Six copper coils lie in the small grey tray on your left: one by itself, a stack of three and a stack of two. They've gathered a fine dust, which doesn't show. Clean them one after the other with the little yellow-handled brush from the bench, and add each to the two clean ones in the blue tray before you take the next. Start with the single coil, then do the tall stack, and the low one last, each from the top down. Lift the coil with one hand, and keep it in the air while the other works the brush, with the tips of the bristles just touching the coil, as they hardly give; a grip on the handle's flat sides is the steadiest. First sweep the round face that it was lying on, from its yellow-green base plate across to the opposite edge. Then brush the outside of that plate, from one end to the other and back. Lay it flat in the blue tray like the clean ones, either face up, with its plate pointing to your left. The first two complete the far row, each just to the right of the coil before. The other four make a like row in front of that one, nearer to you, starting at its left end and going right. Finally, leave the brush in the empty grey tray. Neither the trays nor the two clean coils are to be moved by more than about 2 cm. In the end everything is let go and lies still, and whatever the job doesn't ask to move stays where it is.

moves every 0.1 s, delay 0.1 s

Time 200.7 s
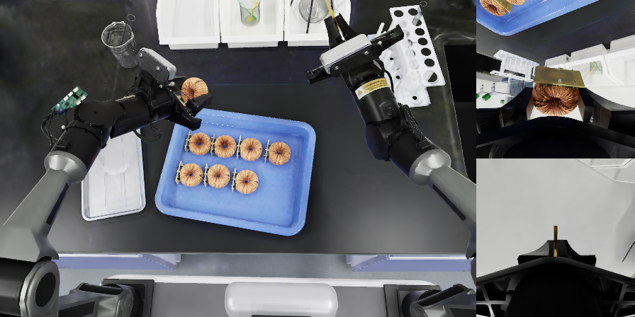C568 R534632366471492595410535475004 L471659351560554559428505569052

R538507498496509521498 L526531473496518518490
R539508497496509521498 L526532474495517517490
R539508496496509521498 L525531475495517517490
R526509498497507513498 L525530477496516517490
R513510500498504506498 L524530477496516517490
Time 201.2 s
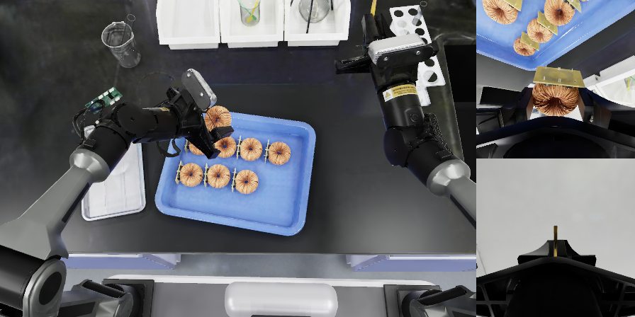C568 R549630364487490599401505487004 L483670339559570539449495586052

R504511502 L524530477497516517490
R501512502 L523530477497517517490
R500513502 L523529478497517517490
R500513502 L523529478497517517490
R500511502 L522529478498517517490
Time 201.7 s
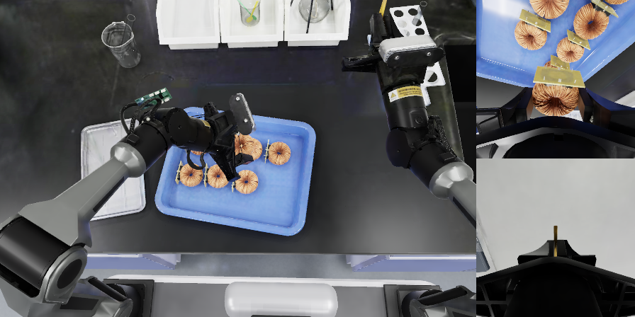C568 R551630364490489599401500490004 L494682329550585520471494596052

R499510503 L522529478498517517490
R499507502 L521529478498517518490
R499504501 L521528478498517518490
L516532481499515515490
L511533485500513512490
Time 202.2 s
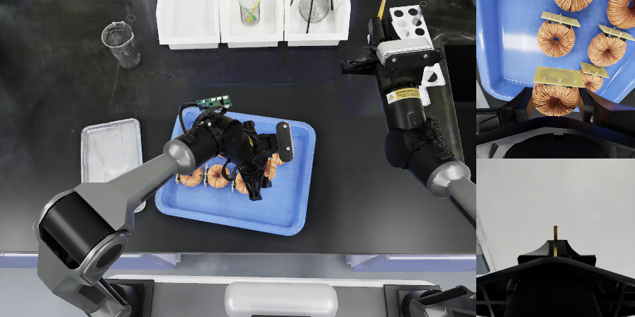C568 R552633364490491599400501490004 L505694318533594504495498600052

L506530490501510510490
L502525496502507507490
L499520501503505504490
L498517503504503502490
L498515504504503501490
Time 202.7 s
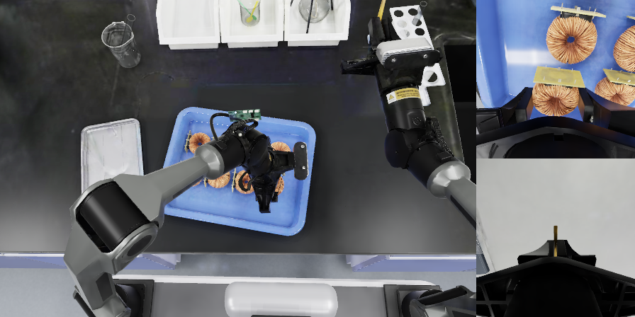C568 R552633364490491599401501490004 L508705314525597498502501600052

L496512502504504502490
L496511500503504502490
L497511500503504502490
L497511501503504502490
L498511501502504502490
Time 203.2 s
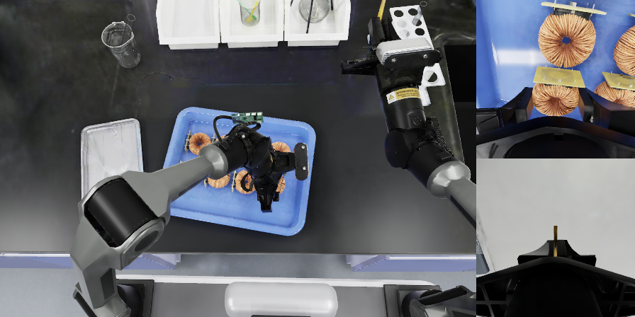C568 R552633364490491599401501490004 L509709316525597499502500600052

L498511500503504502490
L498507500503503501490
L499503501503503500490
L497501500503503501490
L496501499503504501490
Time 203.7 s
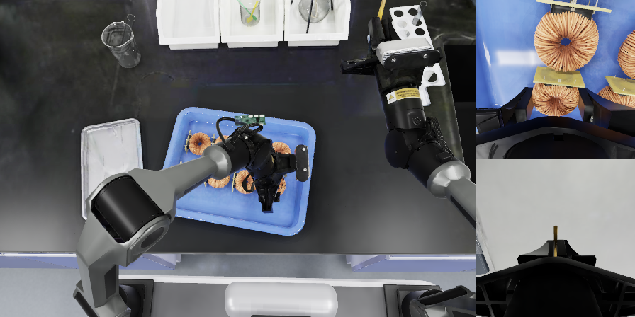C568 R552633364490491599401501490004 L509712316524597499502501600052

L496501500503504501490
L496501500503504501490
L496501499503503501490
L497500499502502501490
L497500500
